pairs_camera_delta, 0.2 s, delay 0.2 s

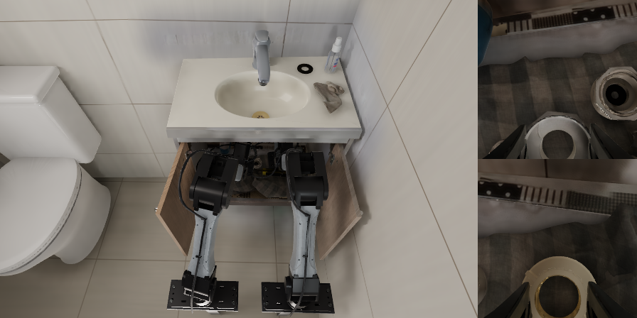R 164 -2 1136, -5 -5 100, 99 -9 4, 40. L 15 20 1117, 10 -10 99, 99 14 -9, 44. Camera 1293, -2 -57 -82

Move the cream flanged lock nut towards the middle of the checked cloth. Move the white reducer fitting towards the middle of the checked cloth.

R: position x=-3 y=+15 z=+19 rotation rx=-2.5 ry=+0.1 rz=+0.0 grip=-11 | L: position x=+9 y=+15 z=+16 rotation rx=-2.4 ry=+2.1 rz=+1.4 grip=-11
